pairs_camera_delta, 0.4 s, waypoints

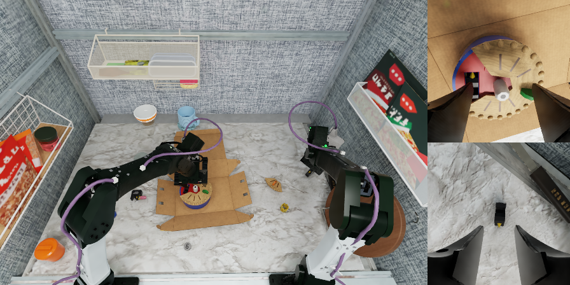R 422 97 877, 54 14 83, 62 60 -51, 40. L -72 160 819, 20 35 92, 98 -8 -18, 76. Camera 806, 1 -65 -76

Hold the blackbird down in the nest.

R: position x=+0 y=+0 z=+0 rotation rx=+0.0 ry=+0.0 rz=-0.1 grip=-1 | L: position x=-1 y=+9 z=+8 rotation rx=+0.0 ry=+1.0 rz=+1.2 grip=+1
